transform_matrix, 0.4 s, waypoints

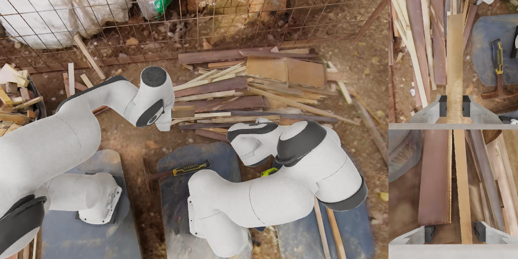R 320 -436 20, 23 6 -97, 97 -9 22, 58. L 344 -26 257, 0 1 -100, -99 -16 0, 20. Camera 80 -170 1098, 22 3 -97, 12 -99 0
right matrix: 0.074 0.971 0.229 0.320 0.994 -0.090 0.062 -0.436 0.081 0.223 -0.972 0.020; gripper: 0.058
left matrix: 0.162 -0.987 -0.003 0.344 -0.987 -0.162 0.008 -0.026 -0.009 0.002 -1.000 0.257; gripper: 0.020

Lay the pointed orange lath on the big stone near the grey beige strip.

right matrix: 0.042 0.980 0.193 0.327 0.995 -0.059 0.083 -0.441 0.093 0.189 -0.978 0.054
left matrix: 0.159 -0.987 0.008 0.344 -0.987 -0.159 0.008 -0.026 -0.006 -0.009 -1.000 0.256; gripper: 0.000
